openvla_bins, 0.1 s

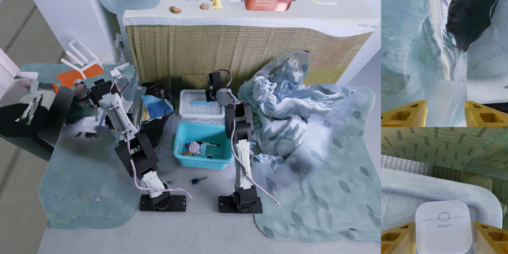R 137 -179 1225, 4 -8 100, 98 -19 -5, 45. L -275 9 895, 0 50 86, 99 10 -6, 32. Camera 994, 0 -51 -86

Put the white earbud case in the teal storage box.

128 128 127 128 128 128 111 128 128 128 128 128 128 89
